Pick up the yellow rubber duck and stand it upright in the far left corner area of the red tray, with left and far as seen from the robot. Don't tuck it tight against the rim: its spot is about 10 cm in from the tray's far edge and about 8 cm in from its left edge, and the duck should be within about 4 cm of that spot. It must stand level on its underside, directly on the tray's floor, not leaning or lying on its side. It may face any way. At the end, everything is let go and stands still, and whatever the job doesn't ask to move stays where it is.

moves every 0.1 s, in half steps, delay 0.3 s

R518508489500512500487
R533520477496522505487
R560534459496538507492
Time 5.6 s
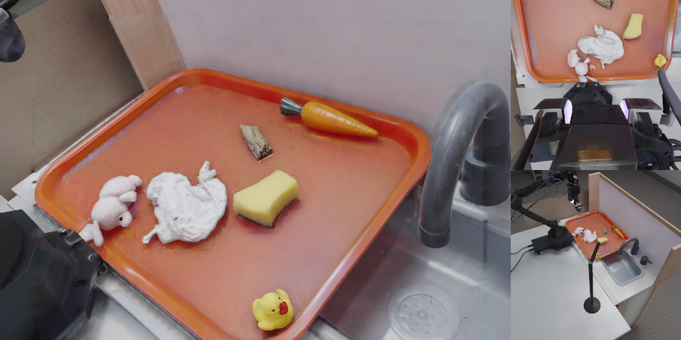C542 R440526327510599504429504570053

R578546450496548507500
R589562442496554511500
R593570438497552514500
R589584442499552515500
R584592446499552515500
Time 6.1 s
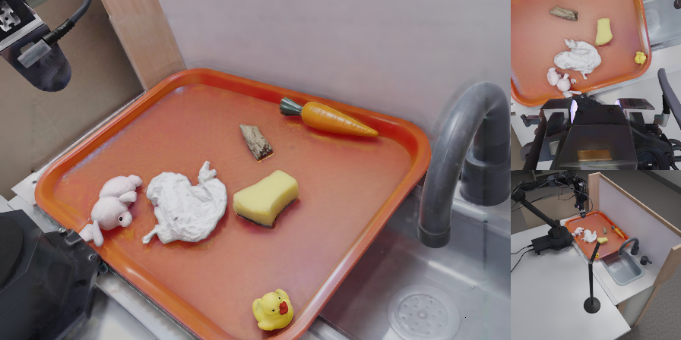C542 R458531319514599501455506589041

R568604455500552513500
R556612460500550513500
R529606470502548513500
R508600477503550516500
R494578485502540513500
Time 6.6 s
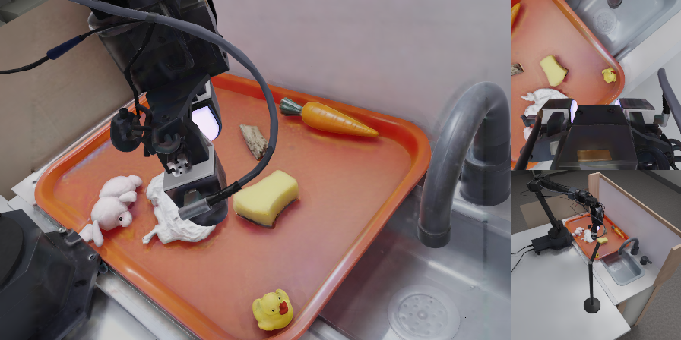C542 R481552306511599497499503600041

R490562492502530511500
R486538497501514509500
R485520499502504507500
R487510500500500506500
R487510500500500506500
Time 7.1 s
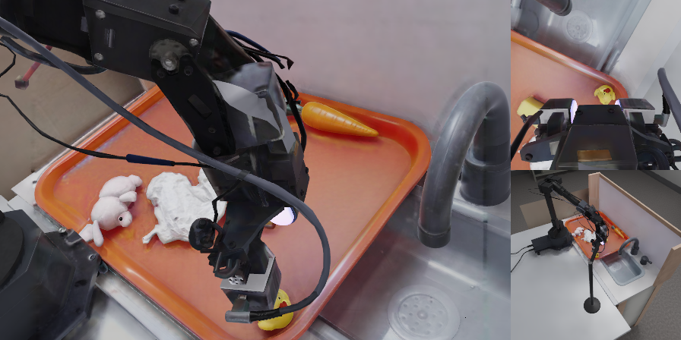C542 R484567302506600497530502595041

R487510500500500506500
R487510500500500506500
R492506499
R496504501
R496502499
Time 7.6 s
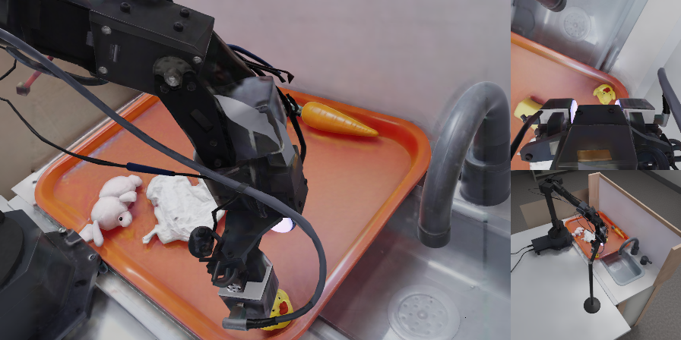C542 R483568303505600497530502595041

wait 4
R496516486
R488532473
R489542475
R494542487
R499534496
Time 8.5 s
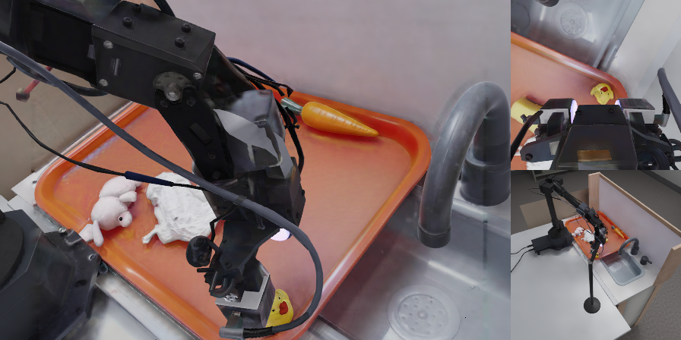C542 R482572300504600497531502595041

R498528499
R498514499500498500466
R500504500500498500466
R503500499500500500479
hold
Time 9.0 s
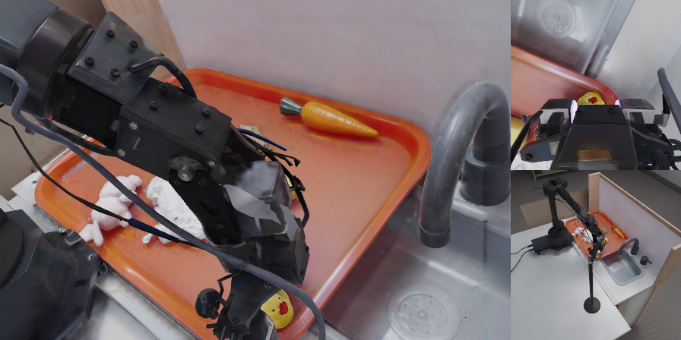C542 R481579298503600497531502595029

hold
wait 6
R500480500
R499460502
R491434520
R494414536500498494500
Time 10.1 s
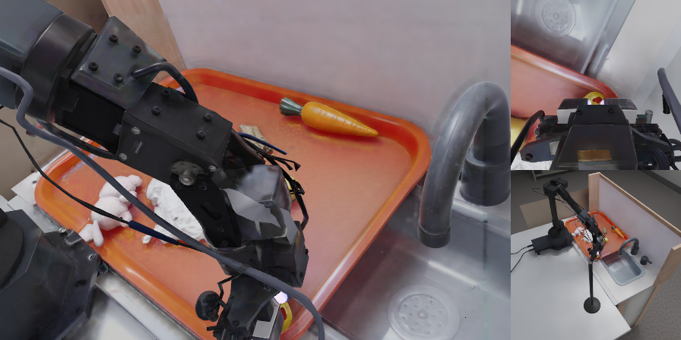C542 R481579298502600497531502595010

R481434576498498493500
R469462610500496494500
R457482627501492496500
R445494625500494500500
R445498625500492500500
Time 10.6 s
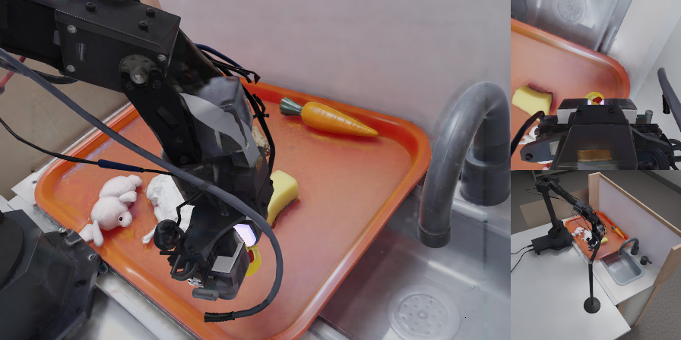C542 R477566310503600497534502594010

R445498625500490500500
R445498625500492500500
R445498625501492498500
R447498626501492498500
R451494627501492498500
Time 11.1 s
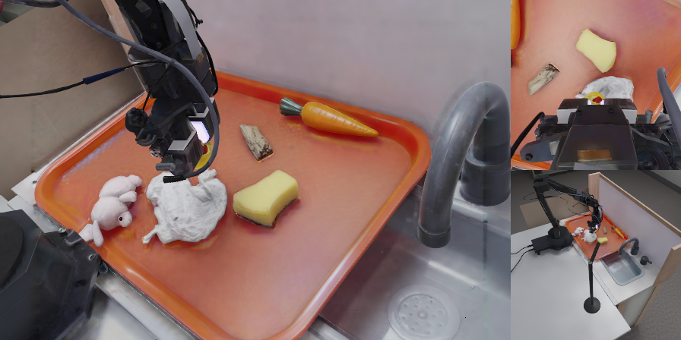C542 R463566341501600499535501594010

R455500616501492498500
R455508603501494498500
R465528577
R474546557500494500500
R485552531
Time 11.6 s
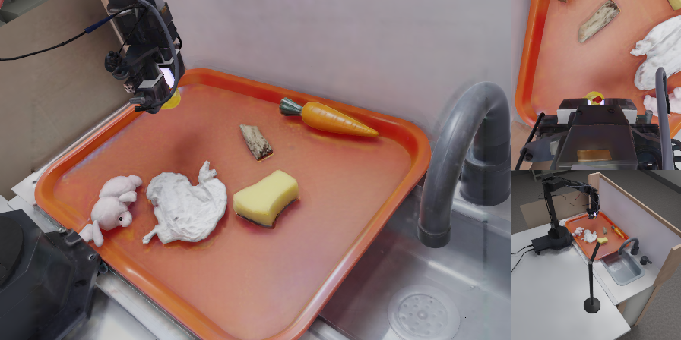C542 R452567369500600499534501594010

R492550516
R495536509
R494526504
R492514504
R494506500
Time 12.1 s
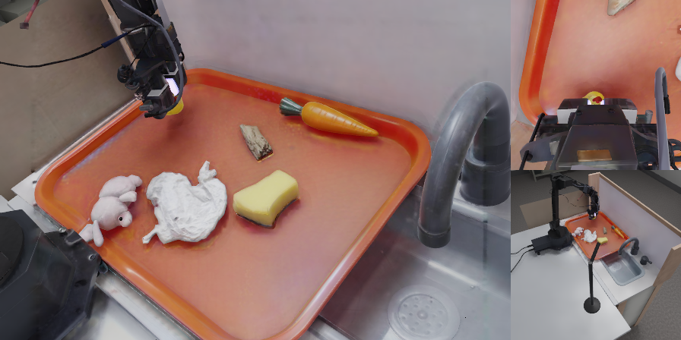C542 R450577377500600500532500595010

R493500502
R493500502
R492500499
R493498502
R494500500
R496500501
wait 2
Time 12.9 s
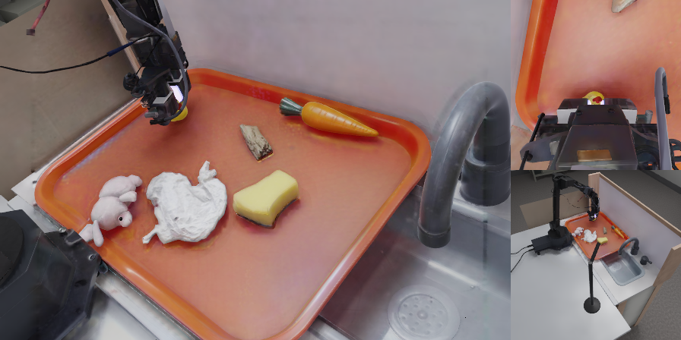C542 R450579377500600500532500595009

hold
hold
hold
R500500500500500500518
R501500498500500500518
R500500500500500500512
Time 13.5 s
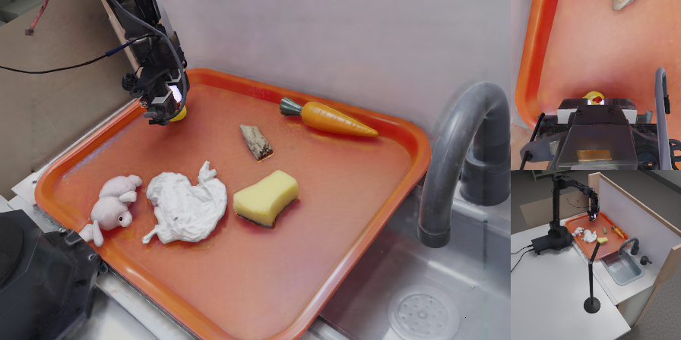C542 R449579377500600500532500595009

hold
hold
R504498501
hold
R502480501500500500527
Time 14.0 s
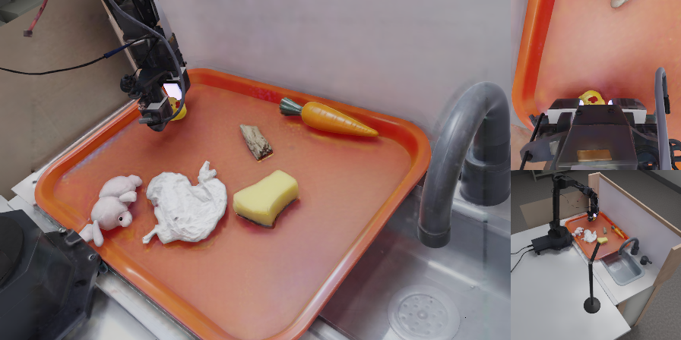C542 R449580377500600499531501595026

R502458501501500498527
R502426501500500500516
R503400505
R504406508505500497500
R503424505
R501456504
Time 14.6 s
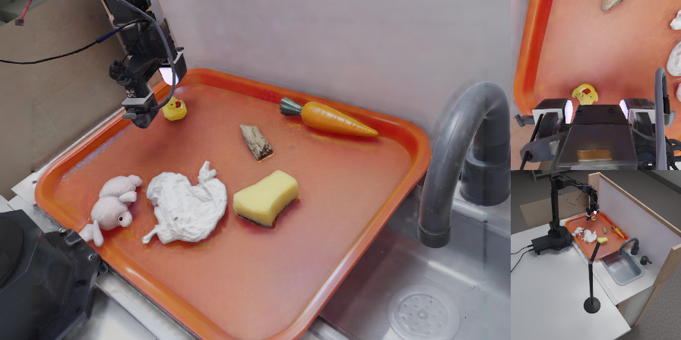C542 R448569375499600496532504595052

R501480504
R501494504
R499494504
R501494503
R501494503
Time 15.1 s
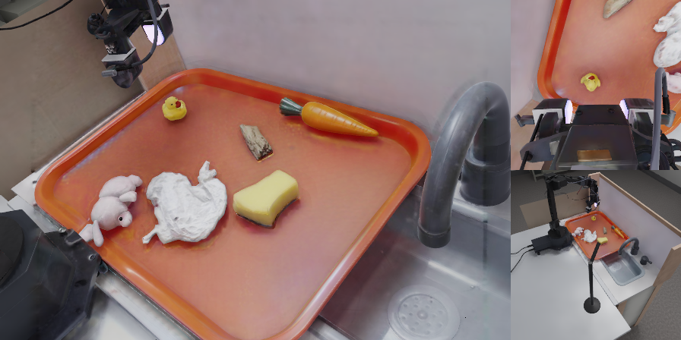C542 R449560376500600498532502595052

R499496502
hold
hold
hold
hold
hold
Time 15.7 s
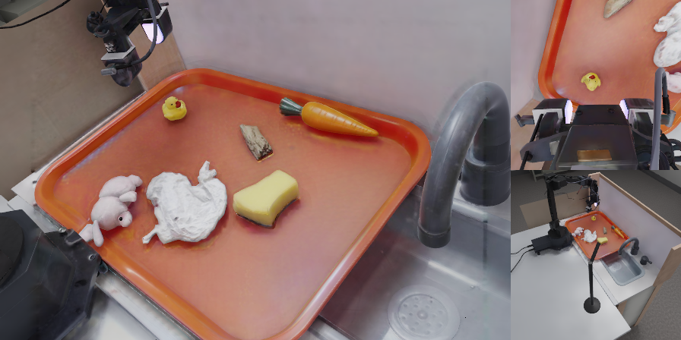C542 R449559376500600498531502595052

hold
hold
hold
hold
hold
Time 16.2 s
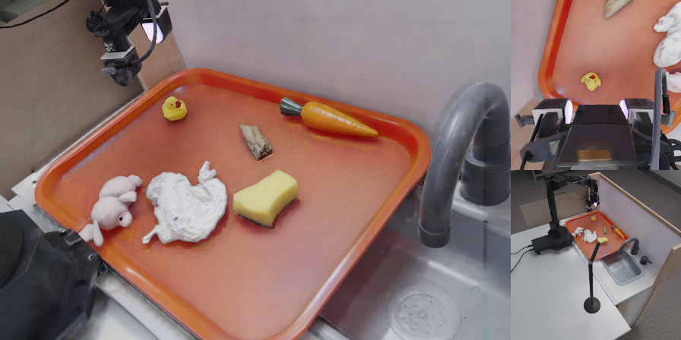C542 R449559376500600498531502595052

hold
hold
hold
hold
hold
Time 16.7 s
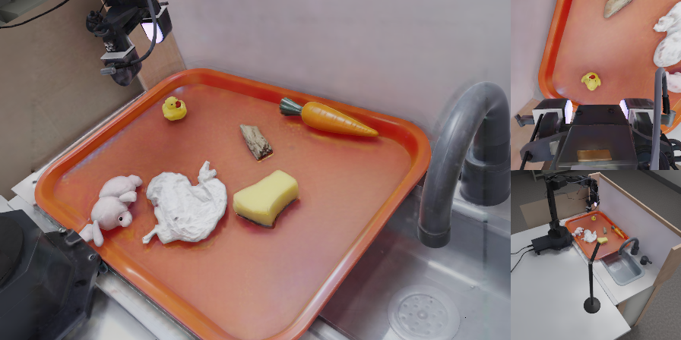C542 R449559376500600498531502595052

done
